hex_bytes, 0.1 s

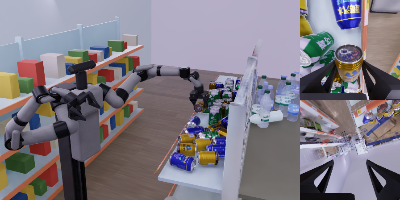R -255 517 1262, 81 36 -47, 57 -30 76, 89. L 308 697 1808, 12 99 3, -87 9 48, 65. Base. Camera 795, 0 34 94, 100 0 0

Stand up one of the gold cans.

8008008008008008000317E37F27B48CF8E070B6BA800800800
